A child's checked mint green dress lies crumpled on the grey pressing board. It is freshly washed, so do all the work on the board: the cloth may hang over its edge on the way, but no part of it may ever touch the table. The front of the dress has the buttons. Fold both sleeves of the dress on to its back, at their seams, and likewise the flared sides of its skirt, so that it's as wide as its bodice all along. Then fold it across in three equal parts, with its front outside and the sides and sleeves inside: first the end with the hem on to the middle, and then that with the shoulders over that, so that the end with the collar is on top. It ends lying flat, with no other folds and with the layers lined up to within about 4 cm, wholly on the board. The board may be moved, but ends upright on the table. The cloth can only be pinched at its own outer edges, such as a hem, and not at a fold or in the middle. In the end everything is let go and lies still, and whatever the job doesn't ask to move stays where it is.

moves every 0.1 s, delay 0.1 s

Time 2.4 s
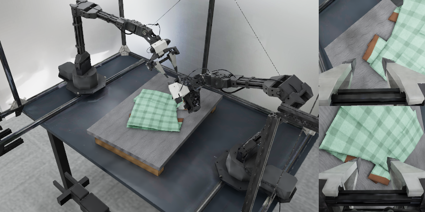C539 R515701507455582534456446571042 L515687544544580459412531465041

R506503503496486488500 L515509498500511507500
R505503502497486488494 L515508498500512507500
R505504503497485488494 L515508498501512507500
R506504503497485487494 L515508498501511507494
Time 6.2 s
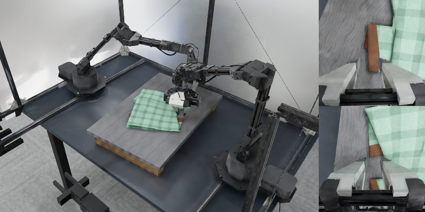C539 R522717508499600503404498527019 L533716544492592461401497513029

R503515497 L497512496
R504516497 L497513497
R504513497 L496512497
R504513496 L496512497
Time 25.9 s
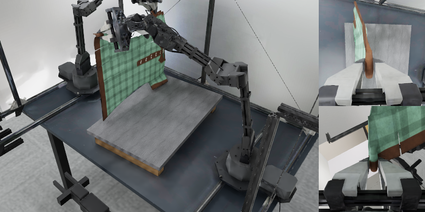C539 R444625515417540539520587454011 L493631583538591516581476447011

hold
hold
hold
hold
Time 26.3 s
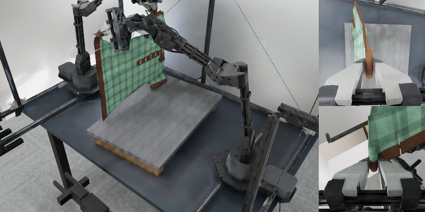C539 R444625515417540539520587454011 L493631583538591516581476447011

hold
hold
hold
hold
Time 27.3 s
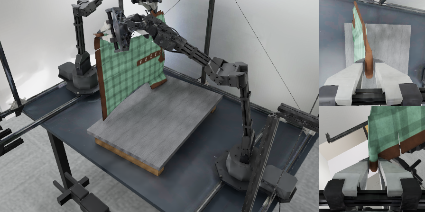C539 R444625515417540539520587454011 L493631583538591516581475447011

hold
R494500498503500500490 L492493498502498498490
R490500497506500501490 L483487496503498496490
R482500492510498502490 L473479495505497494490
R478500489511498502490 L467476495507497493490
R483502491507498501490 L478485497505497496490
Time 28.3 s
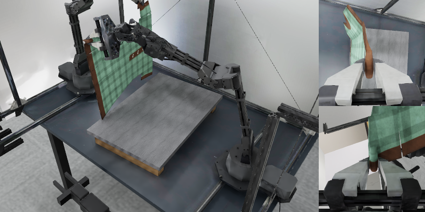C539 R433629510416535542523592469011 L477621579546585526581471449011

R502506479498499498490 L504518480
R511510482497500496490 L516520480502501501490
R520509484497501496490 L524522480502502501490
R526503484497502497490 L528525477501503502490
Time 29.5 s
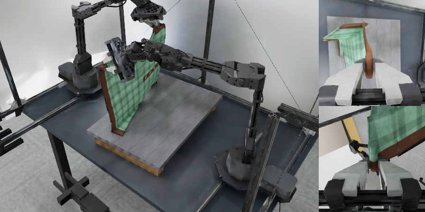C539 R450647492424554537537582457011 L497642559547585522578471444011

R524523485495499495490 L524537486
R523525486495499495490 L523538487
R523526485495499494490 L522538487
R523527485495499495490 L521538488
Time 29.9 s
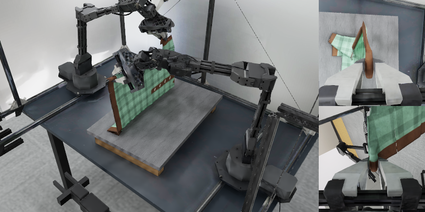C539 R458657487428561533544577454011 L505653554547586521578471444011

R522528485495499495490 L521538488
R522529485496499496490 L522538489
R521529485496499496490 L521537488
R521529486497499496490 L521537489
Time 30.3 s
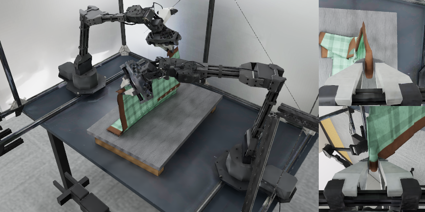C539 R465668482431567528549572451011 L512665549546586521578472444011

R521530486497499496490 L520537489
R521530486496499496490 L520536489
R521530485496499496490 L521536489
R521531485496500496490 L521535488
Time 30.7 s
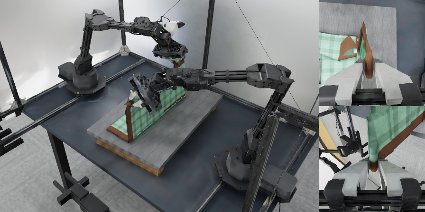C539 R472678477434571525554567449011 L519678544545587521578473444011

R521531485496500496490 L522531488
R521531486497499496490 L522530489
R522531486497499495490 L523529489
R521532487497499495490 L523529489
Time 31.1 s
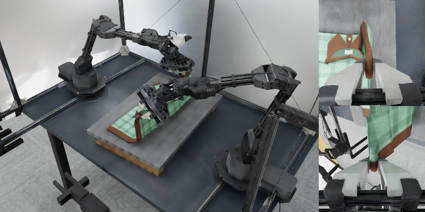C539 R480689472437575521558563447011 L526689539545587521578474444011

R521533486496499495490 L522530489
R519531487496500495490 L521527491
R514523491497500496490 L514517495
R511519493497500496490 L512514496
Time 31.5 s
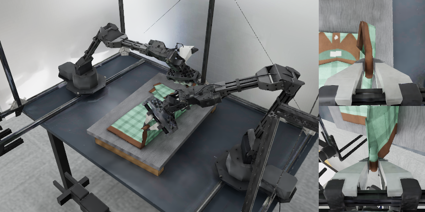C539 R486698467441579517562558446011 L532700534544587522578474444011

R510519494497500497490 L511512497
R510519494498500497490 L511513497
R509517494498500497490 L510510498
R506512496499500497490 L507505500
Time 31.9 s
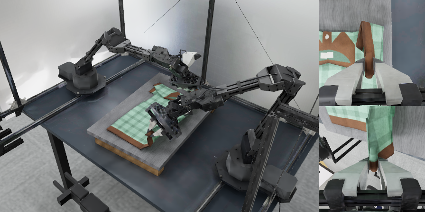C539 R489704465443581515564555446011 L535706532544587522578474444011

R505510498 L507502500
R505510498 L507502500
R506511497499501498490 L506502501
R505511497 L506503501
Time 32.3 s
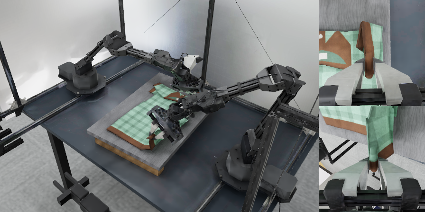C539 R491706464444581515564554446011 L537708531545587521578474444011

R505510497 L506502501
R505509498 L505501501
R504507499 L504499502
R502505500 L503497503
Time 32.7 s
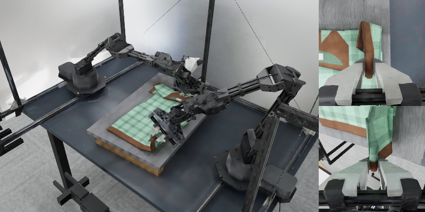C539 R492708464444582514564554445011 L538710531545587521578474444011

R501504500 L502495503
R502504500 L502495504
R502504500 L502495504
R501504500 L502495504
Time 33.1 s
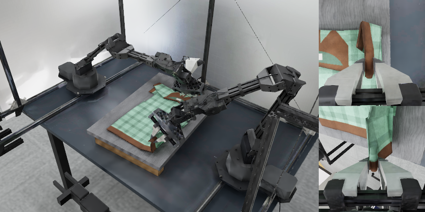C539 R492708464444582515564554445011 L538710531545587522578474444011

R501503500 L501495502
R501503500 L500496501
R501503500 L501496501
L500497500
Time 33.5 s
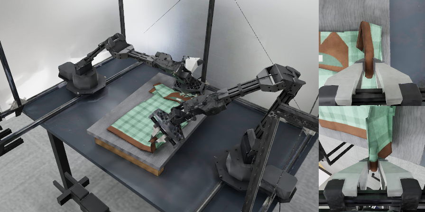C539 R492709464445582515564553445011 L538710531545587522579473444011

L500497500
L500497500
L501497500
L501497500
L500497499
hold
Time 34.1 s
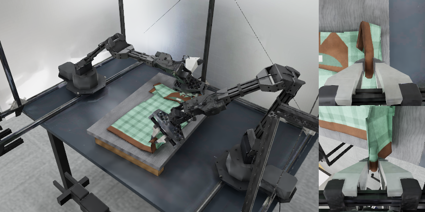C539 R492709464445582515564553445011 L538710531545586522579473444011

hold
R497500503497500497490 L502500499499500499490
R494501506495500493490 L505500497498500497490
R489500511492501489490 L509502493497500495490
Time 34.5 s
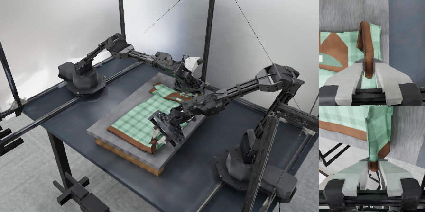C539 R492711463449585512568548445011 L539710531546586521578472445011

R484498515489502487490 L512504491496500493490
R483502514488502486490 L512506490496500494490
R483505513488502486490 L511510490497501495490
R486504509491501489490 L508513492498501497490
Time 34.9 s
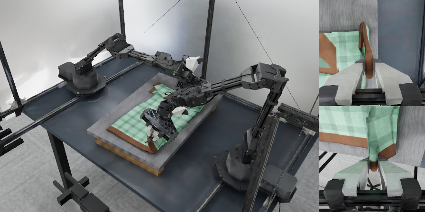C539 R488713467467594500575527439011 L543708528554583517576462447011

R489502507493501493490 L506514494
R492498505496501497490 L504513495500501499490
R494495504 L503513496499500499490
R496493503500501502514 L504513495499500498514
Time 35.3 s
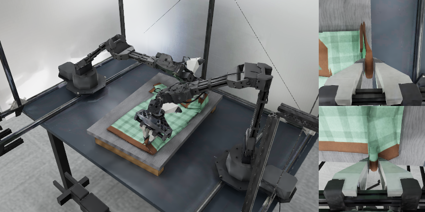C539 R486716468475597494576516437011 L545708527557581514574457448011

R496493503 L504515495499501498505
R496493503500500502512 L506518494498501497509
R496493503 L507518492497501496500
R497494503 L509517491497501495512
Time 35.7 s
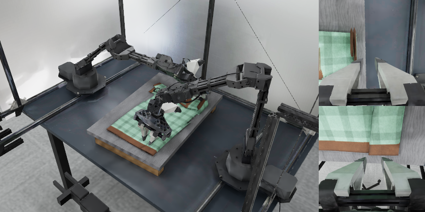C539 R486715469474596494576517437025 L548710525562578511571450451022

R498496502 L511517491497501495510
R499497501 L510520491498501497514
R500498500 L510520491498501498510
R499490500502498501500 L505505494500502499505
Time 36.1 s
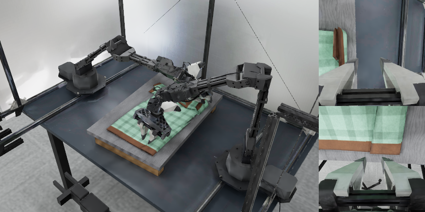C539 R485715469473596494576517437025 L551712522567574507568443453039

R499483499503495501500 L501490498501504499500
R502477501505490501500 L493479503504509500500
R506475502507486500500 L487469506505513500500
R512483506508484500500 L481474509506518500500
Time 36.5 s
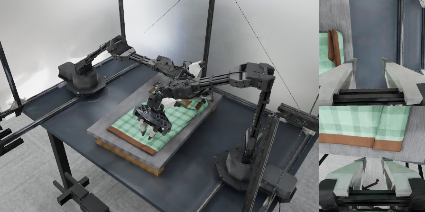C539 R486708470473596496581521446025 L550706523568573504563445445039

R516490510509483500500 L478488511507520500500
R520497513508483500500 L476499513507521500500
R524502515508484499500 L475503512507521500500
R524503515508485499500 L474503512507521500500
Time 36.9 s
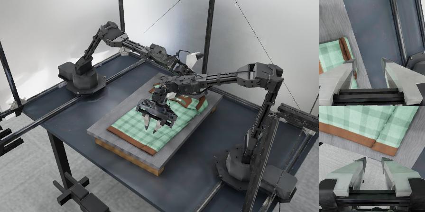C539 R491704474472596500591527468025 L543702528568573494546450427039

R523503513508485499500 L474504512507521501500
R523503514508485499500 L474505512507521501495
R523504514508484499500 L474505512507521501495
R524504514508484499500 L474505512507521501495
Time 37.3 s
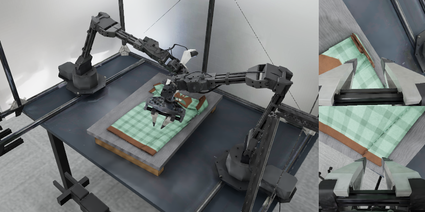C539 R498703479471596504595529490025 L535701534566574483524458412035

R524504514508485499500 L474505512507520501500
R523504514508485499500 L474506512506520501500
R522504514507485498500 L474508512506520501500
R522505515507484498500 L474508512506520501500
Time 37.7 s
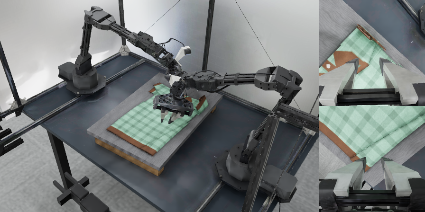C539 R505702484470595508595529513025 L527700539560575474499468405033

R523507517508483499500 L475510511506519502500
R523509520508483499500 L476512510506519502500
R522510523508482499500 L477513509505518502500
R521512525508482499500 L479516509505517503500
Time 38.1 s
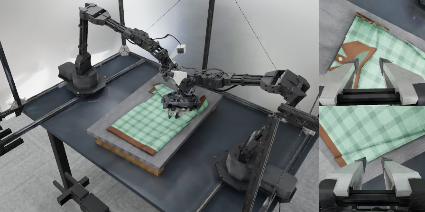C539 R512702491468594512588526539025 L520700544554578467474478406033

R520513527508483499500 L480518508505516503500
R519513528508483500500 L481519508505516503495
R519514528507483500500 L481519507505516503495
R518515528507483499500 L481519507505515503500
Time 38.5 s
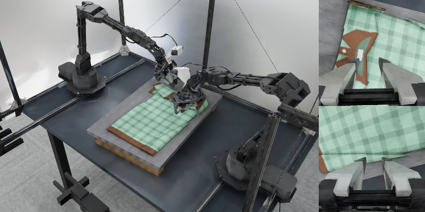C539 R519704502464592515575519563025 L515703548546580462454486412029

R518516527507483499500 L482518507505515503500
R517517527506483499500 L482518507505516503500
R518516528506483500500 L481519508505516503500
R517515527506484500500 L482519507505515503500
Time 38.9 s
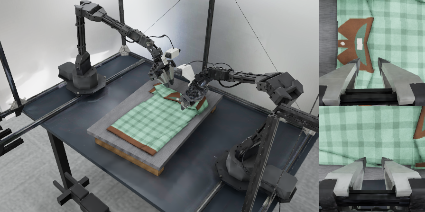C539 R526707512461591516557510582025 L510705551538583460436493423029

R514512526505486501500 L483518506504513504500
R509509520504490501500 L486516504503509504500
R507507516503492501500 L487516503502508504500
R505506513502493501500 L489515502502507503500
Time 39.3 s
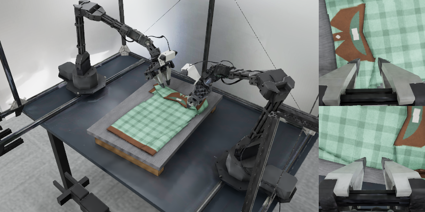C539 R531710519458589516542503591025 L506707554532586460426497433029

R504506512501493501500 L490514502502506503500
R504505511501495501500 L491514501501504503500
R503505509501496501500 L491513500501504503500
R501504505 L493513499500502504500
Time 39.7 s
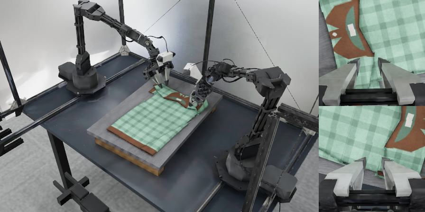C539 R533711523457589516534500594025 L504708555530587460421499439029

R502505505500498501500 L493512500500502504500
R502505506500497500500 L493513500500503504500
R503505507500497500500 L492512500500503503500
R501504505 L493512499500502503500
